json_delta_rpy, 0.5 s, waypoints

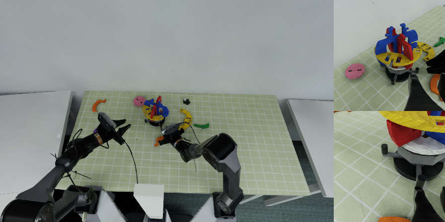R 345 -27 52, 75 49 -44, 55 -84 0, 22. L 281 148 212, 70 -63 -34, -69 -72 -9, 26. Camera -128 -32 944, 55 0 -83, 3 -100 2

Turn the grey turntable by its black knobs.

{"right": {"position": {"x": 0.2, "y": -0.2, "z": 0.1}, "rotation": {"roll": 0.5, "pitch": 0.1, "yaw": 0.2}, "grip": 0.23}, "left": {"position": {"x": -16.0, "y": -0.5, "z": 0.0}, "rotation": {"roll": -3.3, "pitch": 3.1, "yaw": -2.6}, "grip": 0.25}}
